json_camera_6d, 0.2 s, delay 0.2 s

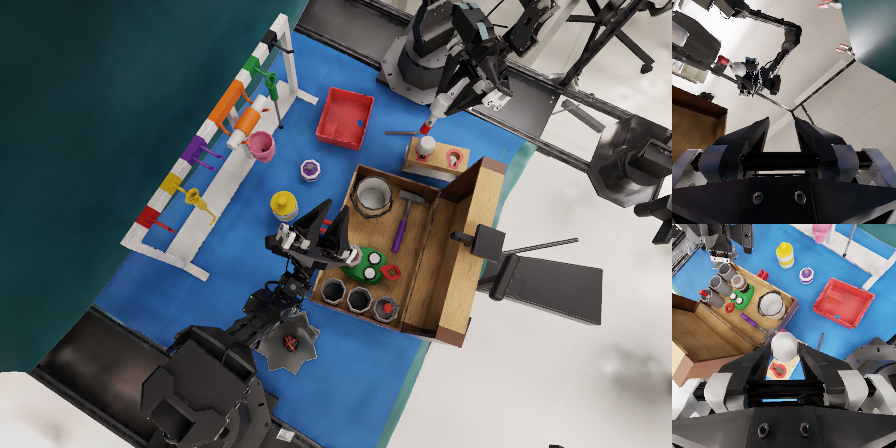R 207 -230 738, -58 52 63, -30 -85 42, 36. L 0 -29 694, 44 -87 -21, -76 -25 -59, 35. Camera 891, 0 -25 -97
{"right": {"position": [0.207, -0.230, 0.738], "rotation": [-0.758, -0.051, -0.651, -0.305, -0.854, 0.422], "gripper": 0.036}, "left": {"position": [0.000, -0.029, 0.694], "rotation": [-0.467, -0.422, 0.777, -0.765, -0.248, -0.595], "gripper": 0.035}}

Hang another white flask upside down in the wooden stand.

{"right": {"position": [0.249, -0.245, 0.775], "rotation": [-0.790, 0.249, -0.561, -0.406, -0.897, 0.174], "gripper": 0.023}, "left": {"position": [0.000, -0.029, 0.694], "rotation": [-0.467, -0.423, 0.777, -0.765, -0.248, -0.595], "gripper": 0.036}}
